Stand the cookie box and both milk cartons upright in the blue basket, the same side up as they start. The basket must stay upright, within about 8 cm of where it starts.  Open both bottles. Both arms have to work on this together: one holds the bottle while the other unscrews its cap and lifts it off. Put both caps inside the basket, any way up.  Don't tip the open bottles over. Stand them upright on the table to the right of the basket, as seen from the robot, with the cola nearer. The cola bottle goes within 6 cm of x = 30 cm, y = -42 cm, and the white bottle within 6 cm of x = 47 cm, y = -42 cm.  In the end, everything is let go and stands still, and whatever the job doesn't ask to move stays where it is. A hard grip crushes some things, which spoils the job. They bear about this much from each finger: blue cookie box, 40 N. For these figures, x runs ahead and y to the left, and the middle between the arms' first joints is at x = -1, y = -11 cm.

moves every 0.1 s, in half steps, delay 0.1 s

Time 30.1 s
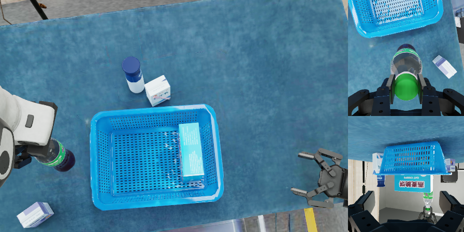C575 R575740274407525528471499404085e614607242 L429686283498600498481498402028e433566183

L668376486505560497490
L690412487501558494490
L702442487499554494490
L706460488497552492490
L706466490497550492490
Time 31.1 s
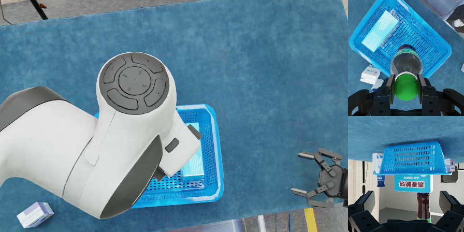C575 R575740274407525528471499404085e614607242 L493671281496600503427499431028e439566183

L711472496493548491490
L709470496493548493490
L705472497494550497490
L700474499494550499490
L696496498494554499490
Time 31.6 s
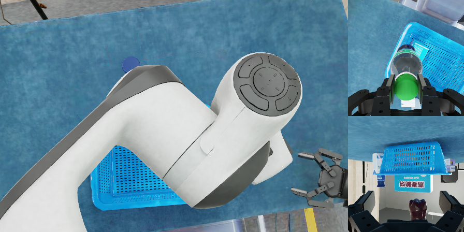C575 R575740274407525528471499404085e614607242 L525671280499600502413500451028e447568198

L692516498494558499490
L668558496494562499490
L646592495494564499490
L607622497496558499490
L579636499496552497490
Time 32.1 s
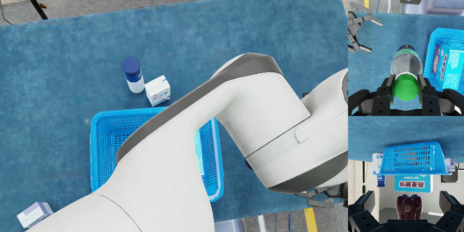C575 R575740274407525528471499404085e614607242 L553683279499600501401499484028e459577217

L551622499498536498490
L532600501500522498490
L524568503502514498490
L521544505504510499490
L522522503504508499490
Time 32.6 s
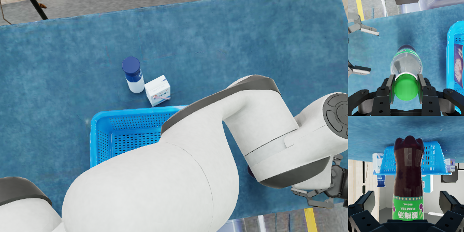C575 R575740274407525528471499404085e614607242 L558713279499600498400499500028e468589231

L522510501504506499490
L524492501504506499490
L524480503504504499490
L524470503504504499490
L522470503504504499490
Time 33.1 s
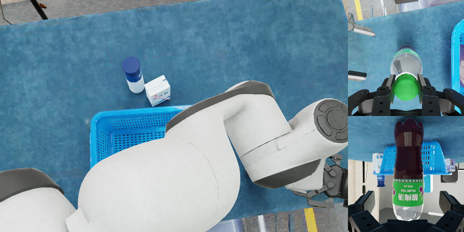C575 R575740274407525528471499404085e614607242 L558718279500600498400500501028e470592233

L522472503504504499490
L522472503504504499490
L518474501
L512478500
L500484498
L492490499
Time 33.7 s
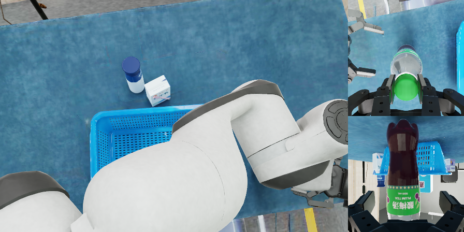C575 R575740274407525528471499404085e614607242 L563715279501600500400501503028e471592232

L486494498
L488494498
L490496497
L495496493
L497498492
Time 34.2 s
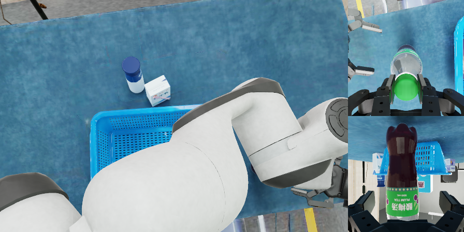C575 R575740274407525528471499404085e614607242 L561714280500600501400500503028e471592232

L497500492
L497502492
L497502492
L499500494
hold
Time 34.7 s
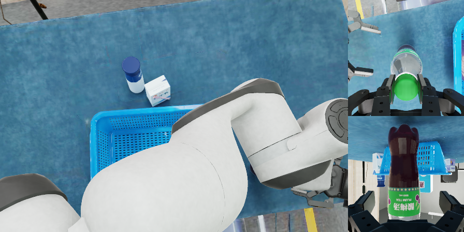C575 R575740274407525528471499404085e614607242 L561715279499600500400499503028e471591231

hold
hold
hold
hold
hold
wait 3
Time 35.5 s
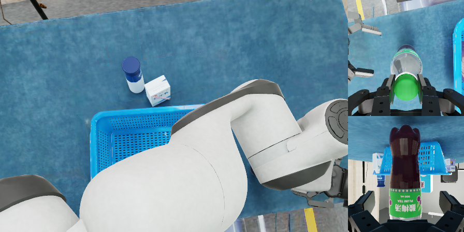C575 R575740274407525528471499404085e613607242 L561714279500600500400500503028e471591231

hold
R481506507 L500510500
R459510516500500498500 L502516500
R431520526 L502522500
R408528533 L502526502
R408528533503496496500 L503524505
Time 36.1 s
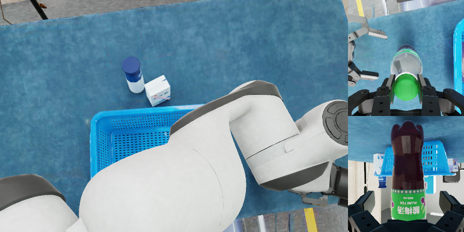C575 R569741277408525529469497405085e612607244 L560715278500600500400500503028e471591231

R417528526505496497500 L505522507
R447524517507498497500 L505518507
R475520508508500497500 L507516509
R492518503508502499500 L507516509
R500516502508502499500 L507516509
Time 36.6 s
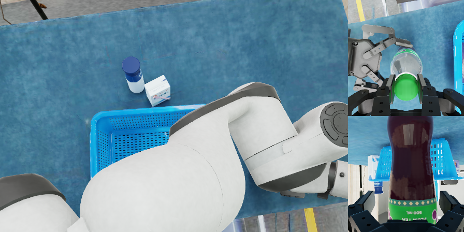C575 R559743280408527527471497404085e608607249 L560716278500600499400500503028e471591232

R500516502508502499500 L507514509
R498514502508502501500 L507512509
R498512502506502501460 L507506507
R498510502506502503460 L509500507
R499508506504502503460 L507498507
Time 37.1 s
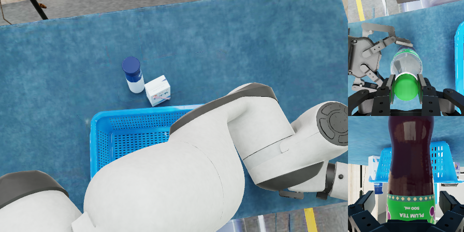C575 R559744279408527528471499404069e609608248 L560718278501600499400501502028e471592232

R501504508502500500460 L503498505
R503502508500500500460
R503500507500498500460
R501500504500498500460
hold
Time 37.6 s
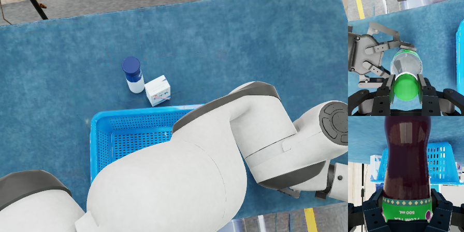C575 R559745280408526529470501405057e610609248 L561718280501600500400501503028e472593233

L499498496
L499498496
L499498496
R500504498 L499498496500476502490
R500504498 L501498496500452502490
R500504498 L501498496500408502490
L501498496500372500490
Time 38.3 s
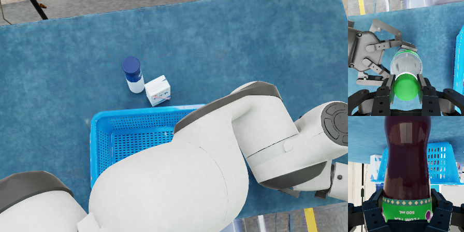C575 R559745281408526529470501405057e611610248 L561718280499600501401499485028e473593231

L501498496498350498490
L501498496499340496490
L501496496497338495490
L499494496497338493490
L498492498499338494490
